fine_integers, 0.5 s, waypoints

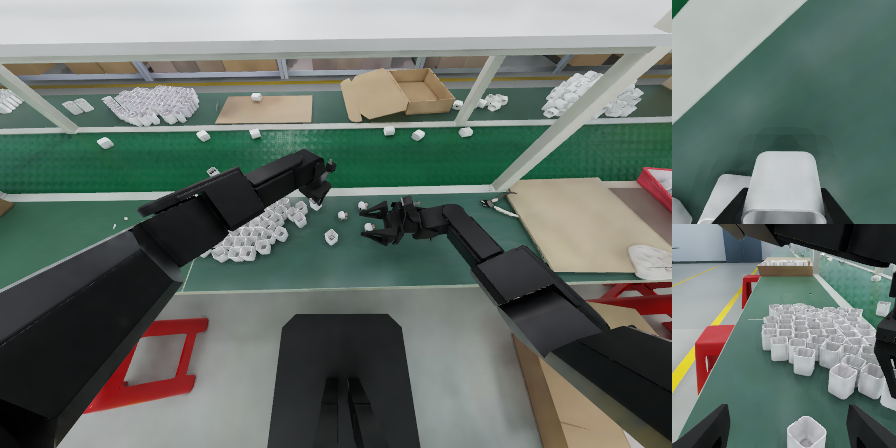R 475 -52 150, 0 100 -1, 100 0 -1, 60. L 625 97 59, 1 0 -100, -62 -79 -1, 34. Base. Camera 216 24 593, 50 0 -86, 0 -100 -1
47478,-5225,14970,-12204,-12066,-12026,6028,62454,9688,5867,-29650,10234,-215,3437,0,0,0

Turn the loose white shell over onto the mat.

47479,-5226,14971,-12195,-12058,-12035,5956,62318,9982,9773,-29947,9976,-175,2847,0,0,0
